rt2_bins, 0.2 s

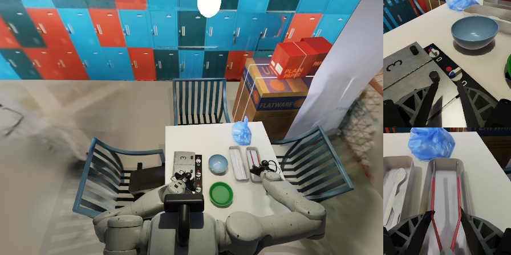R 486 -480 60, 75 -2 -66, -2 -100 0, 42. L 393 -40 97, 67 -40 -62, -61 -78 -15, 32. Camera -123 -10 1219, 62 -2 -78, -1 -100 2

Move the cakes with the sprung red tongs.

0 128 128 128 128 128 128 141 132 131 127 122 134 138 150
